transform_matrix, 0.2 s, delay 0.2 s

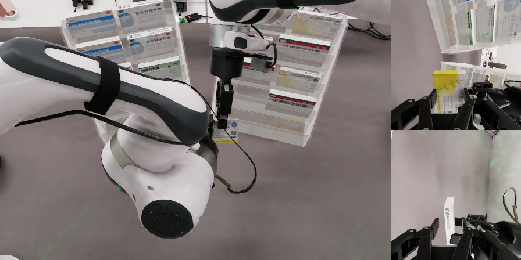R 348 -42 218, -64 9 -76, -76 0 65, 50. L 326 -14 205, 75 -19 -63, 64 0 77, 56. Camera -23 2 799, 52 3 -86, 0 -100 -4
right matrix: -0.059 -0.762 -0.645 0.348 -0.996 0.002 0.089 -0.042 -0.066 0.647 -0.759 0.218; gripper: 0.050
left matrix: 0.151 0.639 0.754 0.326 0.981 -0.004 -0.193 -0.014 -0.121 0.769 -0.627 0.205; gripper: 0.056

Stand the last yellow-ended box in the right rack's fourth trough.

left matrix: 0.147 0.643 0.752 0.325 0.982 -0.003 -0.190 -0.015 -0.120 0.766 -0.632 0.203
